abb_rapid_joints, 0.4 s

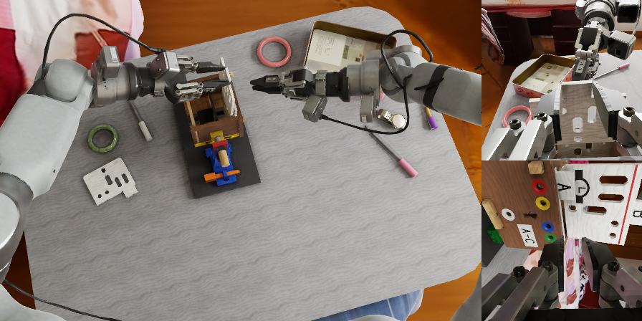R joints -148 -51 62 68 -16 34 49, 604 -106 207, 37 90 -24, 9 23 97, 20. L joints 153 65 -88 -52 -93 -19 63, 607 -37 275, -1 -94 -34, -100 1 1, 27. Camera 106 63 1254, 31 -9 -95, -26 -97 0
T_ROB_R: MoveAbsJ [-148.1,-50.7,62.2,67.7,-16.2,33.8,48.5], vmax, fine, tool0;
T_ROB_R: g_MoveTo 19.5;
T_ROB_L: MoveAbsJ [153.1,64.7,-87.5,-51.8,-93.3,-19.2,62.7], vmax, fine, tool0;
T_ROB_L: g_MoveTo 27.3;

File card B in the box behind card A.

T_ROB_R: g_MoveTo 19.2;
T_ROB_L: MoveAbsJ [154.4,65.3,-87.3,-50.6,-93.2,-19.9,62.9], vmax, fine, tool0;
T_ROB_L: g_MoveTo 0.0;
